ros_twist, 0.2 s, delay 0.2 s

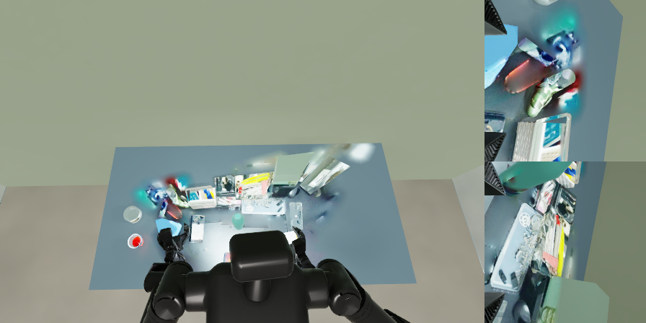R 233 -153 214, 77 32 -55, 38 -93 -1, 103. L 273 378 150, 73 19 -65, 25 -97 0, 103. Camera 39 38 1516, 39 -1 -92, -2 -100 0

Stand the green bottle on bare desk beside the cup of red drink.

right_twist: {linear: {x: 0.000, y: 0.000, z: 0.000}, angular: {x: 0.00, y: 0.00, z: 0.00}}
right_gripper: {position: 0.103}
left_twist: {linear: {x: -0.055, y: -0.261, z: 0.054}, angular: {x: -0.01, y: -0.14, z: -0.60}}
left_gripper: {position: 0.103}
